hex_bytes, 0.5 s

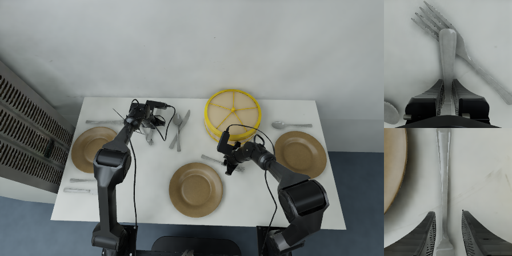R 126 951 297, -33 93 14, 36 -1 93, 24. L -208 977 482, 3 98 18, -98 0 20, 14. Camera 990, -2 90 43, 100 2 0

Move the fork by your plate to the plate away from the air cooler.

7CF801899800800800C0B800800800800800800FFF
